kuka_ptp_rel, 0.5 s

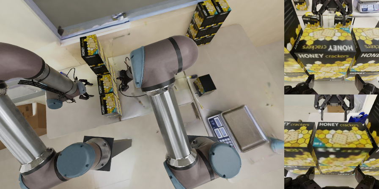R joints 114 -28 104 -172 -50 101, 457 216 218, -13 63 -77, 98 21 0, 88. L joints 117 -35 121 -166 -129 -73, 415 411 215, 12 -63 -77, -98 -19 0, 88. Camera 83 1 1175, 29 4 -96, -1 -100 -4

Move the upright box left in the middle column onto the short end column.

R: PTP_REL {A1 -0.04, A2 0.15, A3 -0.98, A4 0.86, A5 0.00, A6 -0.05}
L: PTP_REL {A1 -0.19, A2 0.02, A3 -0.59, A4 0.07, A5 -0.14, A6 -0.91}
